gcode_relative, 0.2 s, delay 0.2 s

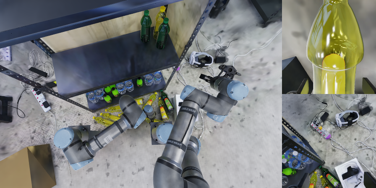R 302 -578 840, 48 -8 -87, -41 -90 -14, 87. L 127 -302 45, -32 -24 -92, 90 -37 -22, 87. Camera 3 -151 1677, 26 -1 -97, -4 -100 0

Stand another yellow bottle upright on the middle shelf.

T2 G91 G1 X-1.0 Y-0.9 Z-3.3 A0.0 B0.0 C0.0 S87.3
